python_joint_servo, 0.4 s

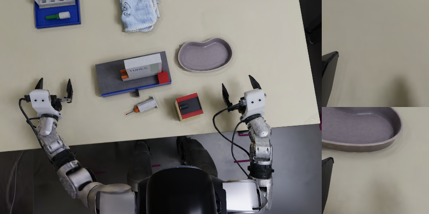R joints 6 -26 -14 -25 21 28 19, 301 -216 71, 94 19 -27, 22 -97 7, 81. L joints -15 40 22 35 -19 0 -34, 353 349 41, 96 -6 -29, -8 -99 -7, 81. Camera 114 31 921, 15 -1 -99, -7 -100 0
right.servo_j([0.108, -0.458, -0.241, -0.432, 0.361, 0.488, 0.331])
right.gripper.move(0.081)
left.servo_j([-0.259, 0.696, 0.383, 0.602, -0.330, 0.005, -0.600])
left.gripper.move(0.081)

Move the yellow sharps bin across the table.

right.servo_j([0.009, -0.371, -0.204, -0.975, 0.562, 1.219, -0.027])
